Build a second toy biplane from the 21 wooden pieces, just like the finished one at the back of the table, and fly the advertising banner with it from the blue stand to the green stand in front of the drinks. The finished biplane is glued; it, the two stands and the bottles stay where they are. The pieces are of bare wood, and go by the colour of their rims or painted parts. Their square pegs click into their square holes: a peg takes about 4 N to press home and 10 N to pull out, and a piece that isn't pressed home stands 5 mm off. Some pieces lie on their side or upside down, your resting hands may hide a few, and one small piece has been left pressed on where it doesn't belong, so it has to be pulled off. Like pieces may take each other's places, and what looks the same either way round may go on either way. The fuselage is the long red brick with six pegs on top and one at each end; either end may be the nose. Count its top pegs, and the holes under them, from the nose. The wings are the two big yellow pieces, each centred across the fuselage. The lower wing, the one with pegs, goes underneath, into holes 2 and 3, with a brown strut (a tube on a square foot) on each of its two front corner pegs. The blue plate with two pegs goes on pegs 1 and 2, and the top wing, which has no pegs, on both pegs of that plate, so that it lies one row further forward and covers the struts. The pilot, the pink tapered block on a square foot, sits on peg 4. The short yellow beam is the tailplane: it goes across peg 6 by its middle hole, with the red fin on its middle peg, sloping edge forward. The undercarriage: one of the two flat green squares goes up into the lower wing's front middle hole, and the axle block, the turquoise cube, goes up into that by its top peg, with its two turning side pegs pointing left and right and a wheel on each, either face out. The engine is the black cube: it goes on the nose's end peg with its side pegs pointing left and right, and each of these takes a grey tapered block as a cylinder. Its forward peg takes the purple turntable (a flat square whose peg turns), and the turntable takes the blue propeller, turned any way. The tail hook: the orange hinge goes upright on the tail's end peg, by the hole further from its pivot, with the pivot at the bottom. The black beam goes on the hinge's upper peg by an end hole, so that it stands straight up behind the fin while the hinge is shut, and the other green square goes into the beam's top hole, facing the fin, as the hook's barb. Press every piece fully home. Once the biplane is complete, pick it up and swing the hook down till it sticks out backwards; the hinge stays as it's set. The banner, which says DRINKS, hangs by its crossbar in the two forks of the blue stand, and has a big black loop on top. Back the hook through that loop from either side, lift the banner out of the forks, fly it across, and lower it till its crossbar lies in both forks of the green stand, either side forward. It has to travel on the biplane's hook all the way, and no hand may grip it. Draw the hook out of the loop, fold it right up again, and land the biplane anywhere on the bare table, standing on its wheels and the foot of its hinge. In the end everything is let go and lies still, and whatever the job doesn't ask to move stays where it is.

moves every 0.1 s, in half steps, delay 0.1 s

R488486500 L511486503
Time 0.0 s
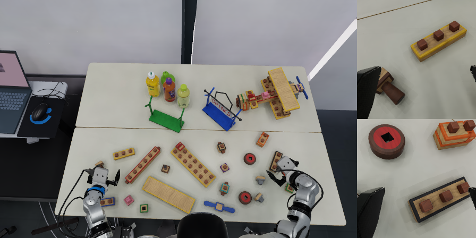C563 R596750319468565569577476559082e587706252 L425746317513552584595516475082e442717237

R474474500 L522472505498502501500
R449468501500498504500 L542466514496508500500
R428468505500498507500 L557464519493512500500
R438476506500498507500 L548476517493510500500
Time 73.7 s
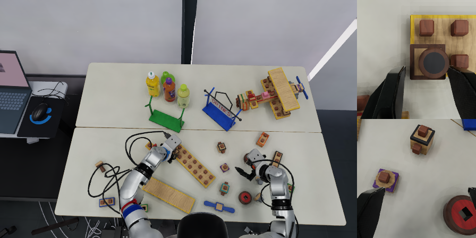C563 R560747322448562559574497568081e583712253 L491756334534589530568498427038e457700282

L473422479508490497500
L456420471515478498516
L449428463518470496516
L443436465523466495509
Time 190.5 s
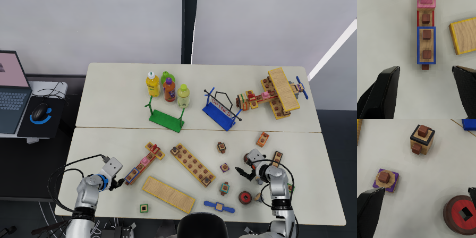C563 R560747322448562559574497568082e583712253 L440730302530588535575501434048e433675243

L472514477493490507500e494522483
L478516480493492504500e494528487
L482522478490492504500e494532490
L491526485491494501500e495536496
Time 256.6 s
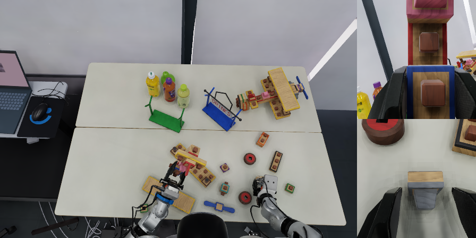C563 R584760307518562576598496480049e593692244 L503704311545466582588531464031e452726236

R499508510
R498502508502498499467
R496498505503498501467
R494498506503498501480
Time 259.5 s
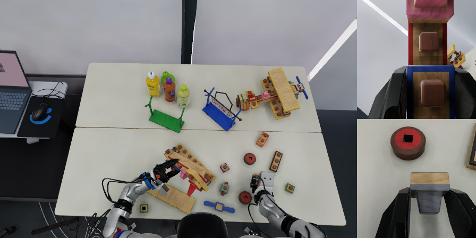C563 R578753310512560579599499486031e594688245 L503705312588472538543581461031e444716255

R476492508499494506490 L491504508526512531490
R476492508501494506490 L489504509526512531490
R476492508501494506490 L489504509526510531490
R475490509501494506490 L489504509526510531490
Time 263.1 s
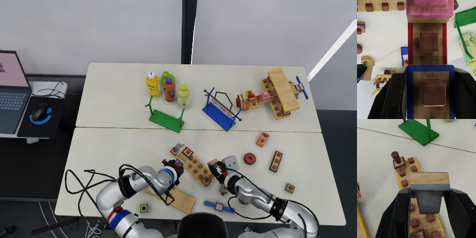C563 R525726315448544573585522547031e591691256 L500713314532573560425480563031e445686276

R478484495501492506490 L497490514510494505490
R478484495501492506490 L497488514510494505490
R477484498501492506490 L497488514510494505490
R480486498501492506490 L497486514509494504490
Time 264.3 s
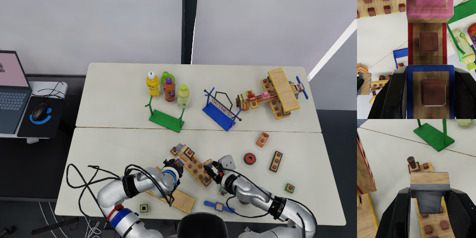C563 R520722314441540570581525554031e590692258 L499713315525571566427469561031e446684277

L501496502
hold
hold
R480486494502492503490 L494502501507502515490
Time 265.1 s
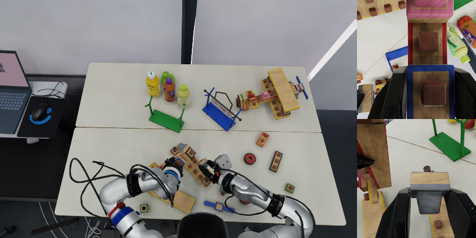C563 R514717313433535566574526561031e589693260 L498712317518568571431457559031e448682279

R472474485503480512490 L486510500502504515490e495472491
R475476487504482514490 L483512499500502507490
R478478488502482515490 L483516499
R482480490501484513490 L486510500
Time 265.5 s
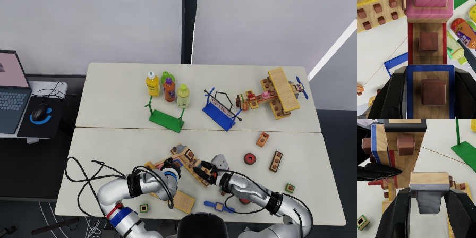C563 R508712309422527557563530572031e588693261 L495713317512568573437448558031e448678278

R491488496501490506490 L491506501
R490490499501492506490 L492502503
R488490500500492507490 L491504501
R487490501501492509490 L488506500
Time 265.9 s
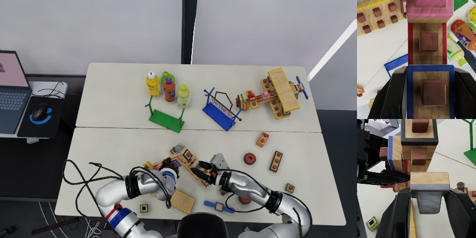C563 R505709307416521551555533577031e588694262 L493714317512568572438448559031e447679277

R488488503501492509490 L489506502
R488488503500492507490 L489504502
R492492503500494504490 L491502501
Re496512500 L494502501
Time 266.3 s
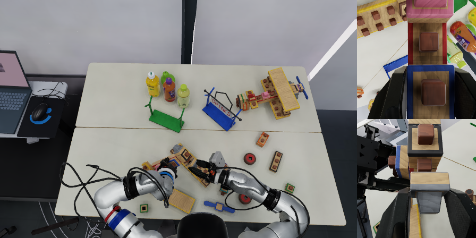C563 R503706308413517547549536579031e587695264 L492714317512568572438448559031e445679276

Re496512498 L497504499
L497504499
L499504498
hold
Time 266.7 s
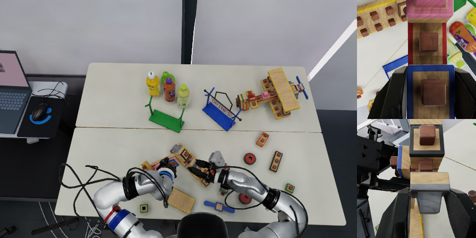C563 R502706307412516546548537580031e586696264 L492714317512568573438448559031e445679276

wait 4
R497502499504506502490
R494502499508512505490
R494498499508510505490
R494494499507504503490
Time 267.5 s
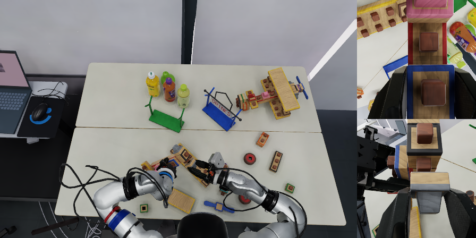C563 R502707308414515549551536578031e586698263 L492714317512568572438448559031e445679276

R496498500
R494498499
hold
hold
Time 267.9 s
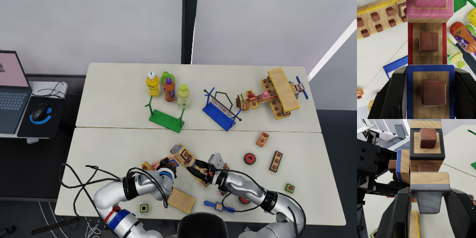C563 R502706308415512551552534578031e585699263 L492715317512568572438448559031e445679276

hold
hold
hold
hold
hold
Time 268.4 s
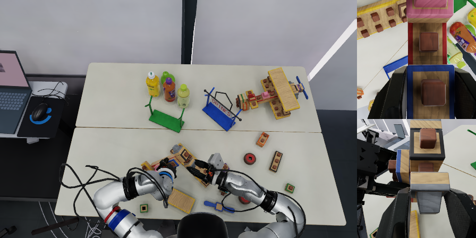C563 R501706308415513551552534578031e585699263 L492715317512568572438448559031e445679276

hold
hold
R499498498
R498498501
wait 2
R499500503
hold
R498500504
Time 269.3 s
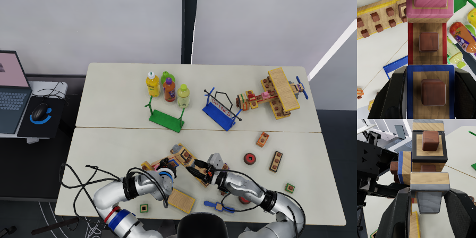C563 R501706308415512551552534579031e585699264 L492715317512568572438448559031e445679276

hold
R497498502
hold
R497498502
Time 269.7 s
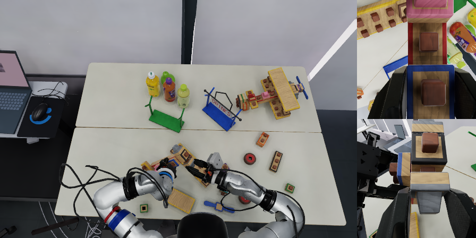C563 R501705309415512551552533579031e585699264 L492715317512568572438448559031e445679276

hold
hold
hold
hold
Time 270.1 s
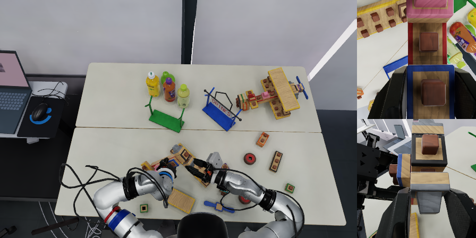C563 R500705309415513551552533579031e585699265 L492715317512568572438448559031e445679276

R498496504 L502502499
R496492505 L502504496497502499490
R494488506502500503490 L505506492
R494482509503502505490 L508508490494506499490
R495480508506502506490 L510510489494506499490
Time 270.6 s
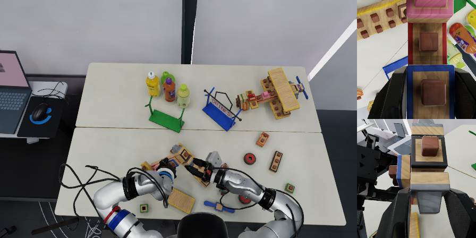C563 R500705309415514550552534579031e584698265 L491715317512568572438448559031e445679276

R495480508505502504490 L508508490494506499490
R495480508505500504490 L506508491496506500490
R497480507505500504490 L508508490496506500490
R498482504503500505490 L510510489493506500490
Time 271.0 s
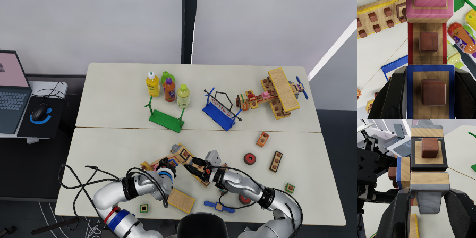C563 R499705310415514551552534578031e584699266 L491714317511567573437448558031e445679276

R498482504504500507490 L510510489493506500490
R498484504504500507490 L510510489493506500490
R498482504506502506490 L505506492
R499484503505502504490 L503504493
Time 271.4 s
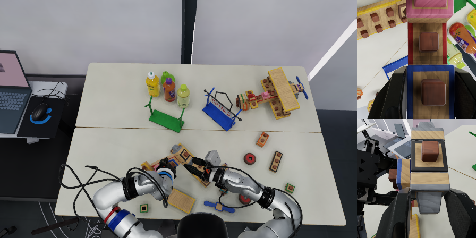C563 R499705310415513550552534578031e584699266 L491715317512568572438449559031e445679276

R499484503505502504490 L503504493
R499486503505500504490 L503506493
R499486503505500504490 L503506493
R498488504 L502500499500500500490
R496490505504498502490 L499498503502498499490
R496492505 L498496504
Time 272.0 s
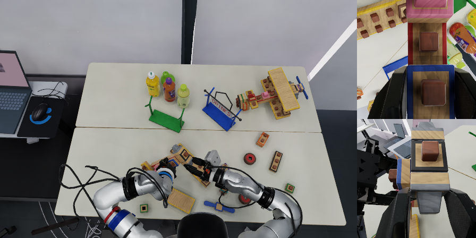C563 R499705310415514551552534578031e583699266 L491715317512568572438448559031e445679276

R498494504 L498496504
R500496500 L499496503502500499490
R502498499
hold
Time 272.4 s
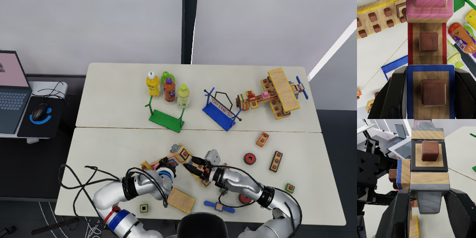C563 R499704310414513550551534579031e583699267 L491714317512567573437448558031e445679276

R503500498
R505502497
R505502497
R505502497
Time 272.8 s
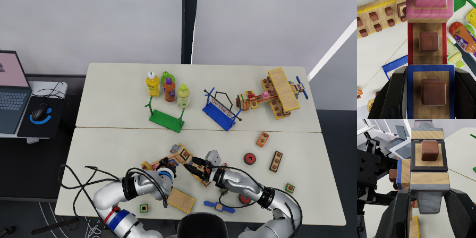C563 R499704310414512550551534579031e583699266 L491714317512568573438448559031e445679276

R505504497
R505504497 L497500502
R505504497 L497500502
R507504496 L497498502
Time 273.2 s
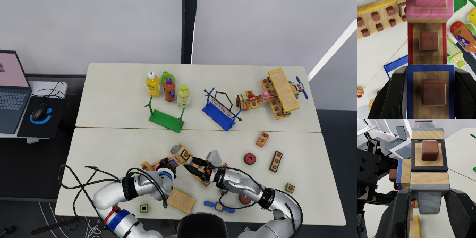C563 R499704310414511550551534579031e584699266 L492715317513568572438449559031e445679276

R507504496 L497498502
R507504496 L497498502
R507504496 L497498502
R507506496 L495498503
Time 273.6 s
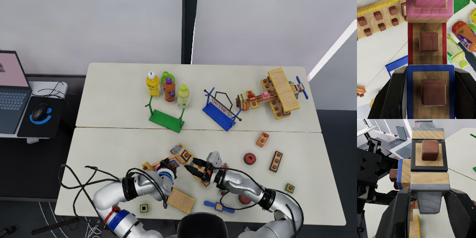C563 R500704309414511550551534579031e584699265 L492715316514568572438450560031e445679276

R506506499 L496498505
R500500500500500500490 L500500500500500500490
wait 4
R501502502501500497490 L498500504501498502490
R501502502500498496490 L496498505
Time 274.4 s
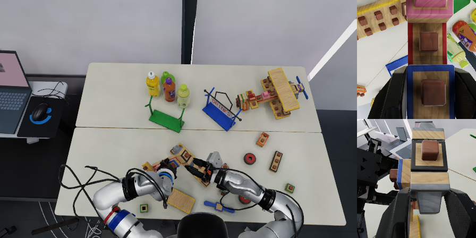C563 R500704309414511550551534579031e584699265 L492715316515568572438450560031e445679276

R503504501 L496498505
R504506500 L496498505
R500500500 L500500500
L500500500500500500490
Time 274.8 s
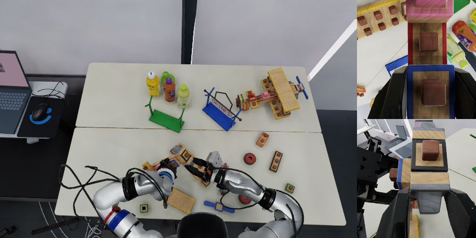C563 R500704309414511550551533580031e584699265 L492715316514568572438450560031e445680276

R498500501 L502500499
hold
hold
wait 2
R500500500501500502519
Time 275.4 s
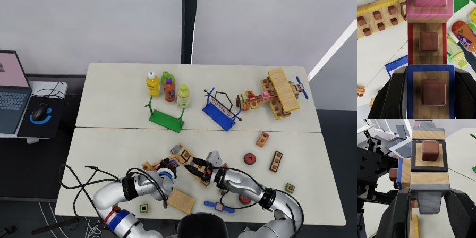C563 R500704309414512550551533580031e584698265 L492715317514568572438449560031e445680276

R500502500501500502519
R500504500500500500514
R501512497 L503496501
R501512497 L503496501
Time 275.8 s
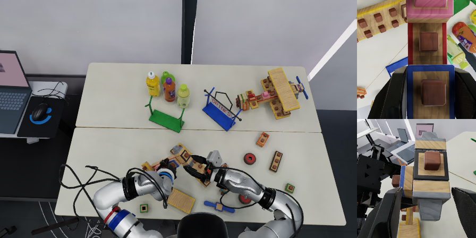C563 R499703310414509550550533580049e584699266 L492715316514569572439449560031e445680276

R502510499 L503496501
R502506499 L503496501
R519504493504502500500
R535504485507504500500
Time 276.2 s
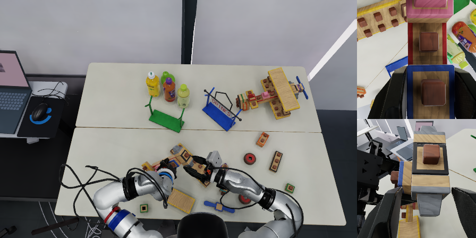C563 R500704309414511550550534580049e584699265 L492715316514568572438449560031e445679276

R553514491505508492500
R558520499500512486500
R545520505498510485500
R542528507495510484505
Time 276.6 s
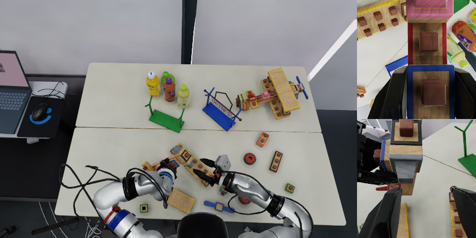C563 R508709309418516554557530577049e589696258 L492715316514568572438449560031e445679276

R545540512493510481505
R549548514491512477500
R550554516491514477500
R554562516489514474500
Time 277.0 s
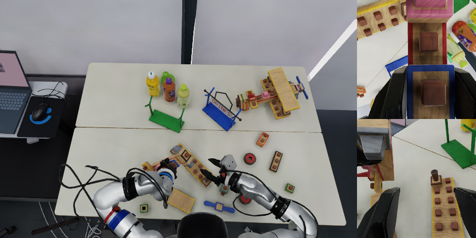C563 R517717311424528559565526571053e591692255 L492715316514568572438449560031e445679276

R554560516490514476500
R556560515490514473500
R558562514488516472500
R554558511489514474500
